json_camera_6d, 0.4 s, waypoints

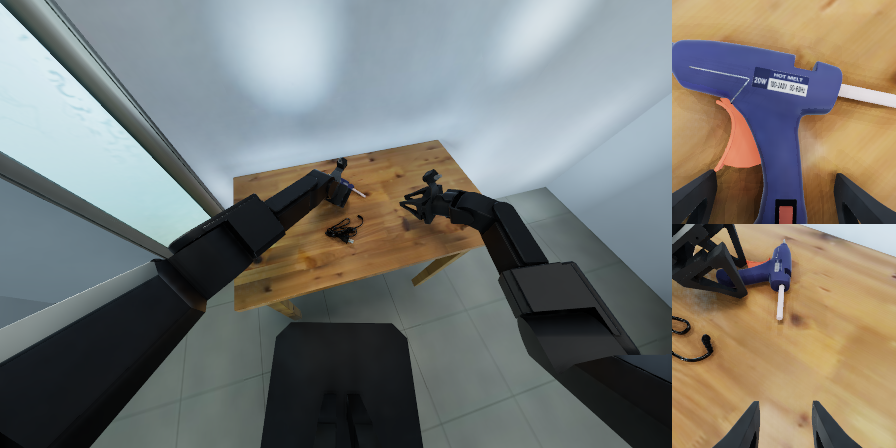R 214 -70 620, -68 -19 71, 61 -68 41, 29. L 3 -101 721, 27 7 96, 86 43 -27, 68. Base. Camera 585, 0 -51 -86
{"right": {"position": [0.214, -0.070, 0.620], "rotation": [-0.405, -0.712, -0.573, 0.612, -0.677, 0.408], "gripper": 0.029}, "left": {"position": [0.003, -0.101, 0.721], "rotation": [0.435, -0.899, -0.052, 0.860, 0.432, -0.272], "gripper": 0.068}, "base": [0.000, 0.000, 0.000]}

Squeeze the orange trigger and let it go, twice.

{"right": {"position": [0.214, -0.070, 0.620], "rotation": [-0.404, -0.713, -0.573, 0.612, -0.676, 0.410], "gripper": 0.030}, "left": {"position": [0.006, -0.102, 0.719], "rotation": [0.440, -0.896, -0.060, 0.856, 0.439, -0.274], "gripper": 0.070}, "base": [0.000, 0.000, 0.001]}
